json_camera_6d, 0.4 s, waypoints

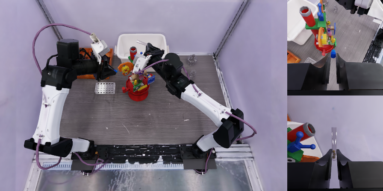R 20 -229 754, -61 -74 30, 37 -60 -71, 10. L -133 -108 700, 79 -21 58, 52 72 -45, 11. Camera 968, 0 -49 -87
{"right": {"position": [0.020, -0.229, 0.754], "rotation": [-0.703, 0.319, -0.636, 0.373, -0.595, -0.712], "gripper": 0.010}, "left": {"position": [-0.133, -0.108, 0.700], "rotation": [0.325, -0.660, -0.678, 0.521, 0.723, -0.454], "gripper": 0.011}}

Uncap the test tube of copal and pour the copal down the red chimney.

{"right": {"position": [0.014, -0.225, 0.772], "rotation": [-0.746, 0.306, -0.592, 0.335, -0.596, -0.730], "gripper": 0.000}, "left": {"position": [-0.114, -0.194, 0.696], "rotation": [0.393, 0.023, -0.919, 0.246, 0.961, 0.130], "gripper": 0.000}}
